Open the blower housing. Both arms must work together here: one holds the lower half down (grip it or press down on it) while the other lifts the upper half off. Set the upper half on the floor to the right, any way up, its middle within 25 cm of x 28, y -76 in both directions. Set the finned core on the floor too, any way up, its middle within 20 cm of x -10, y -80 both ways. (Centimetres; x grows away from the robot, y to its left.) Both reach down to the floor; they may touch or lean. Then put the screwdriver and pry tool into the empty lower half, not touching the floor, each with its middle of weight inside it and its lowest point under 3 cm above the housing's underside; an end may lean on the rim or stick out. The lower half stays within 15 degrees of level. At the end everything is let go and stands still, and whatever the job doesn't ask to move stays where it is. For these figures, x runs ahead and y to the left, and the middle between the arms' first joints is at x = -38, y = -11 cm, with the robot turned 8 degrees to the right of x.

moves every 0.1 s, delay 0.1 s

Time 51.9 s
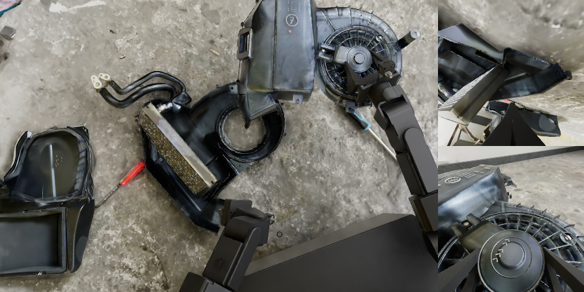C583 R582802339462529588592502539067e636789229 L496845245451583525490523403000e473778180

R538512508500508497490 L496488503509492496500
R541513508499508496490 L495488503508492496500e502505484
R543514507500508496490 L496487505510490496500e505507483
R539512506500508497490 L498488506510491497500
R543513506499508496490 L502487507509492496500
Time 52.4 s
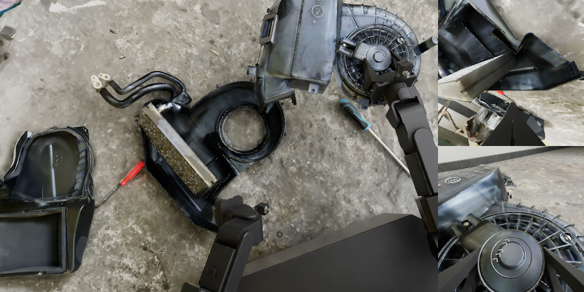C583 R596807342474530592596503526067e639789227 L492841248451582529509537408000e473780174

R546513507500509496490 L500486508511490496500
R542511506500508496490 L502488508510492496500
R544512506499508496490 L503489507509493496500
R546512507500508496490 L502487509511491495500
R542511506500508496490 L502488509509492496500e513509491
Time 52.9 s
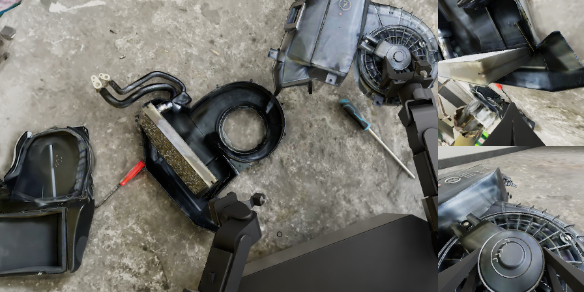C583 R610812343486530594599504513067e641789225 L489836251450580533526550417000e475781170

R545511506500508495490 L503489508509492496500e515510492
R548511507500509495490 L505489510511490494500
R544509507500508495490 L502490508509492497500
R546509507499508496490 L500490509510491497500
R548506509500508496490 L501490510511490496500
